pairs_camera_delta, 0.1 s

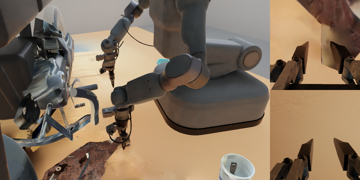R -161 -37 1519, 7 86 50, -16 -49 86, 36. L -62 288 1077, 0 87 50, -23 -49 84, 36. Camera 800, 0 -87 -49

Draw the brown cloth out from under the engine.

R: position x=+0 y=+0 z=+0 grip=-1 | L: position x=+2 y=+5 z=+3 rotation rx=-0.1 ry=+0.1 rz=-0.1 grip=+1
